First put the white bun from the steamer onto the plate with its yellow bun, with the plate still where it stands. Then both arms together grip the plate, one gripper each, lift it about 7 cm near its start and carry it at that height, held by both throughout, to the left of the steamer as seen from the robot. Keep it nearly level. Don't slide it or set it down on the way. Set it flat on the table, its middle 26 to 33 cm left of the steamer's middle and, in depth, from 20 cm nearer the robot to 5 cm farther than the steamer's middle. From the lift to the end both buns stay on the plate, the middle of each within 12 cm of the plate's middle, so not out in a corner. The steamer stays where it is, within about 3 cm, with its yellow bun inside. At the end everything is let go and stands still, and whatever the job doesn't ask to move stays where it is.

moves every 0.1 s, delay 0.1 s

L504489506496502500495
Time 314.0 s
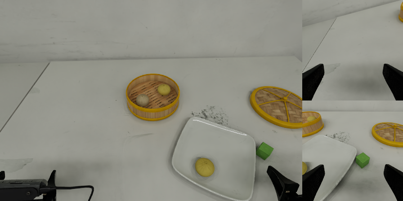C546 R581600284492541591600503508100 L424600282480540590596527509100

L508477511491505500495
L514476524489507499491
L519483533488509499493
L522492539488509499492
L523493542490509499495
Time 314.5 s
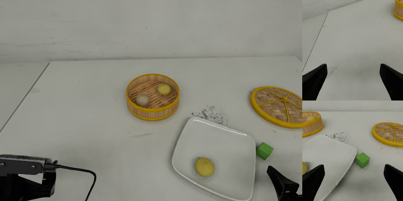C546 R581600284492541591600503508100 L429595291487556582596527496087

L523493543492508499494
L523494543493508499500
L524495542493508499494
L525495541493508499500
L526496541494508499495
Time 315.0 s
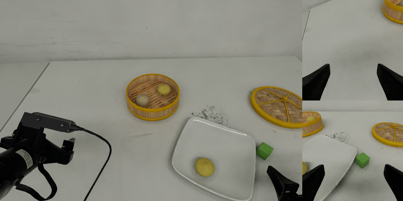C546 R581600284492541591600503508100 L436594305494566575595526484078

L527496540494508499500
L528497539494508499495
L528498538493508499500
L528498537493507499495
L528500535492507500500
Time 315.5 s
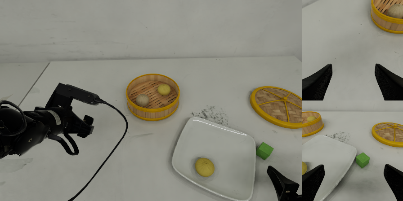C546 R581600284492541591600503508100 L446594322502574567593524471071

L529500534492507500495
L530500533492507500500
L531500532492508500500
L532501531492508499500
L533501529492508499500
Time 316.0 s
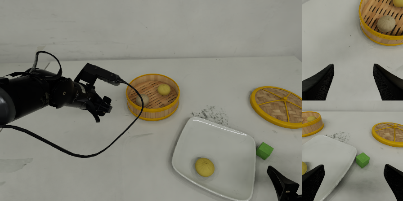C546 R581600284492541591600503508100 L457594337508581559590520460066

L534501528491508500500
L536500527491508500500
L537500526491508500500
L538501524492509499500
L538502522492509499500
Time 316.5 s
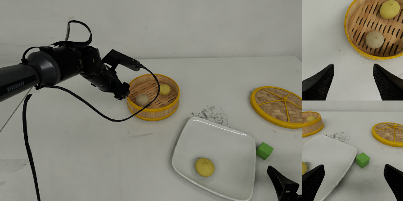C546 R581600284492541591600503508100 L471594350514587548585515449066

L527502513494507500500
L525503510494506500500
L525504509494506500500
L526504509495506499500
L520504505496505499500
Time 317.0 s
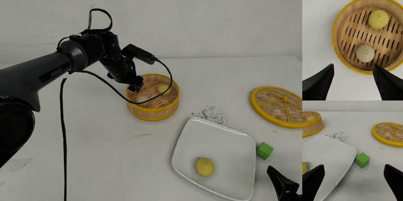C546 R581600284492541591600503508100 L481595357518590539580510441066

L517506503497504499500
L515507502497503500500
L514507502497503500500
L513507501497503500500
L511506501498503499500
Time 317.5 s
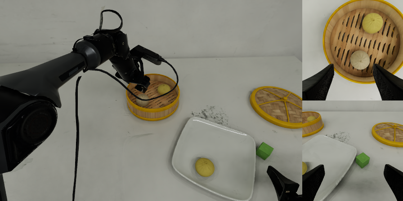C546 R581600284492541591600503508100 L486599359519592535577508437066

L511505500498503499500
L512505501498503499500
L512505501498503499500
L510503499
L507501498
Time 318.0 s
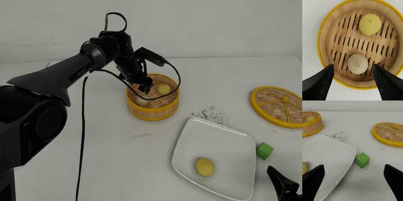C546 R581600284492541591600503508100 L489601360520592533576506435066

L506499498
L505499498
L505499498
L505500498
L504500499
L503500499
hold
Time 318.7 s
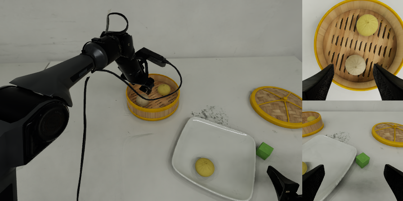C546 R581600284492541591600503508100 L490601360521592532575505434066

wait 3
L501511501
L502521503
L503531503
L503537504
L502535503
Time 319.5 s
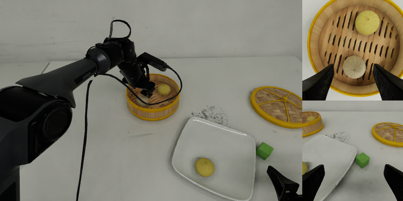C546 R581600284492541591600503508100 L491607360521593531575505434066

L502531504
L501523503
L501518503
L501512502502499500494
L501508501501500500494
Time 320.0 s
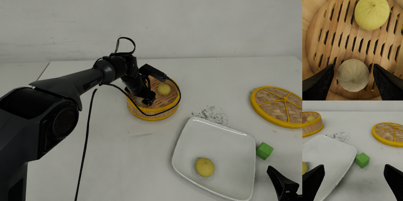C546 R581600284492541591600503508100 L491618360521593531575505434063

L500505501501500500488
L499504501501500500488
L499502501501499500488
L499502500501499500488
L499488500501499500488
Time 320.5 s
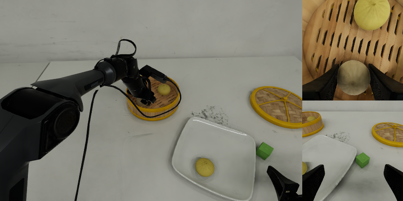C546 R581600284492541591600503508100 L492618361521593531575505434045

L499474500501500500488
L499462499500500500488
L500452500501500500494
L505451496502499500494
L509454492501499500494
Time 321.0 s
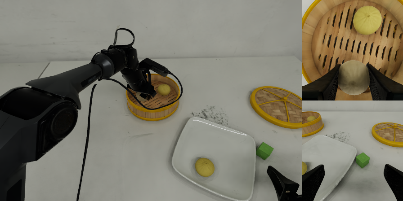C546 R581600284492541591600503508100 L493607360522593530574504433042

L507469493501499500504
L503482496
L498490499
L497492501
L497492501
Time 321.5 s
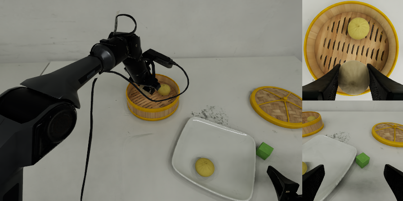C546 R581600284492541591600503508100 L495602358522593530574504433042

L497492501
L497493501
L499494501
L499497501
hold
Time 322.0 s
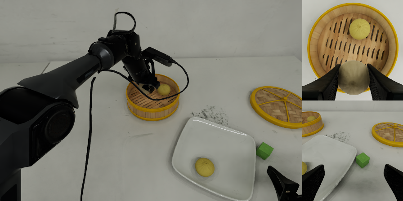C546 R581600284492541591600503508100 L495600359522593531575505434042

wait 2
L511500492500502500500
L522501484500503500500
L531502477500505500500
L536504474500506500500
L536505475500506500500
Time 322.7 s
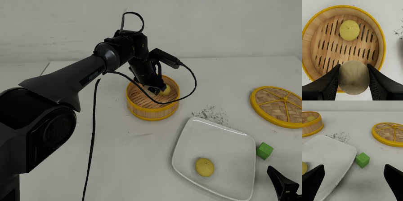C546 R581600284492541591600503508100 L501599353522593530572505431042

L535504476501505500500
L534504476501505500500
L534504476501505500500
L535504476500505500500
L535504476500505499500
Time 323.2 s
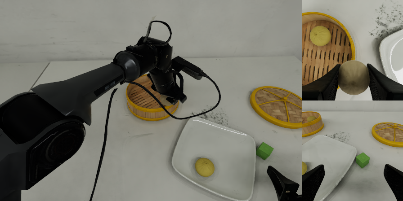C546 R581600284492541591600503508100 L516599342524593528566506425042

L535504477500505499500
L535505477501506500500
L536506477501506500500
L535507477500506500500
L535509477500505500500
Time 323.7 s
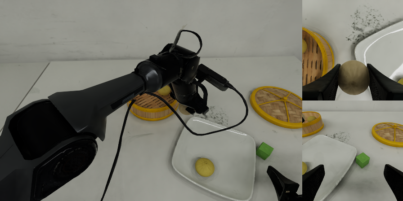C546 R581600284492541591600503508100 L530599332527592527560506420042

L535511476499505500500
L533516476499505501500
L532520476499505501500
L530525478499505502500
L529529480500506501500
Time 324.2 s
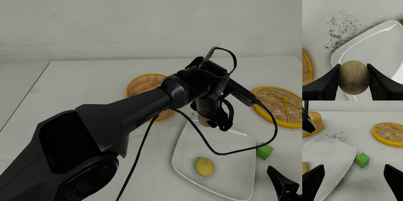C546 R581600284492541591600503508100 L545604321529593524553506415042

L520522488500504500500
L516522491500503500500
L514524493500502500500
L514526493501502499500
L511521495
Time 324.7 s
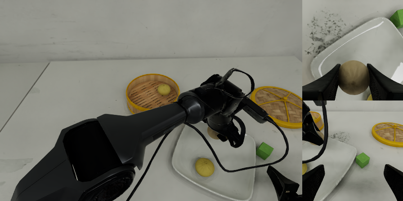C546 R581600284492541591600503508100 L551610316529593523549506413042

L508520496
L506520497
L505520497
L505520497
L504519496
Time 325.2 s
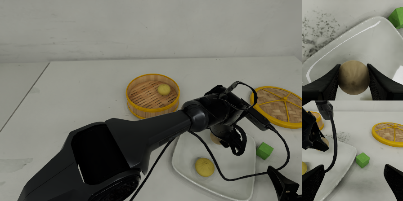C546 R581600284492541591600503508100 L553615315531592524549506413042

L504518497
L504518497
L504517497
L503515497
L501512498
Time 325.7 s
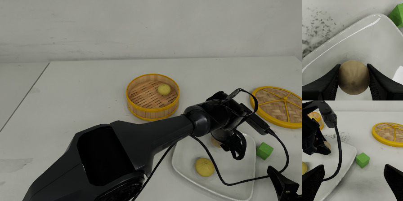C546 R581600284492541591600503508100 L555619314531592524549506413042

L501510498
L501509499
L501509499
L501509499
L501508499
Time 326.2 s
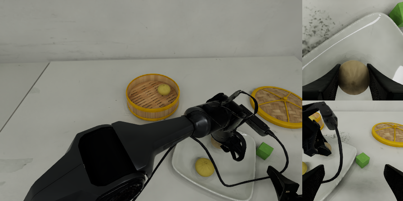C546 R581600284492541591600503508100 L555620314531592524549506413042

L500506499
L500503499
hold
hold
hold
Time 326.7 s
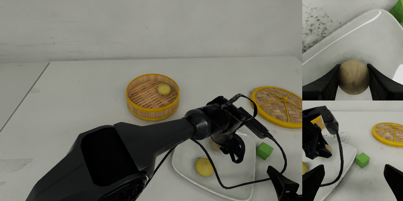C546 R581600284492541591600503508100 L555622313530592523548506413042

R499505499494502503486 L500499500500501500521
R498510499487503506486 L500499500500501500521
R497512498483504509479 L499488500500501500512
R496508499482505511485 L499478499
R495506500483506512478 L495465499497495497500
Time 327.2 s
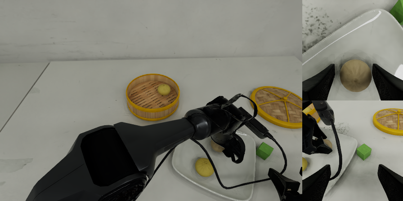C546 R580605283491554584599510504076 L555621313530592523548506413063

R494506500483507512484 L492455500496490494500
R494505501483507513478 L481459503494485490494
R493505502483507513485 L471467507493482489494
R493505504484508514479 L461481511492481488488
R493505505484508515485 L459491513492481488488
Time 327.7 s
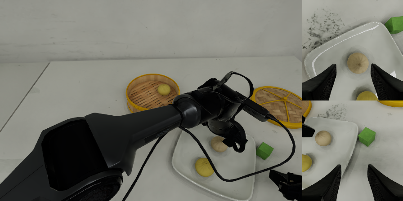C546 R578609283488572568596526490039 L549607314535591524560498420055

R492504506485508515484 L459495513492482487488
R491503507486506515490 L460496513493482487488
R493501506491504510495 L474495509495487490490
R495500507492504509500 L478499509496488491488
R495500508493504509500 L480502507496489491488
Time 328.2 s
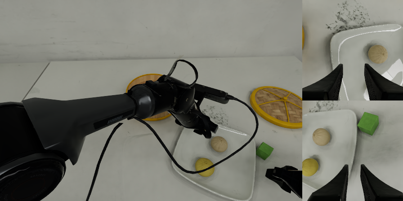C546 R575612284480581554588540474019 L533607319542588525576482437033

R495500508493505509500 L479504507496489491492
R496499507495503507500 L485501507498492494500
R497499506496503506500 L490502506498494495495
R498499506496502505500 L492504504498495495500
R498499506497502505500 L493506503498495495500
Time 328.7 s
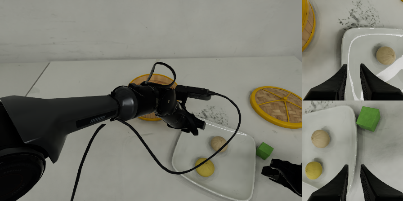C546 R574613285475584548582545465019 L526609321545585526581473448020

R498498506497502504500 L494505503499495496500
R498498506498502504500 L494504504499495496500
R498498506498502504500 L494503504499496496500
R497498505498502505500 L494503503499496496500
R498497505498501504500 L495503503499496497500
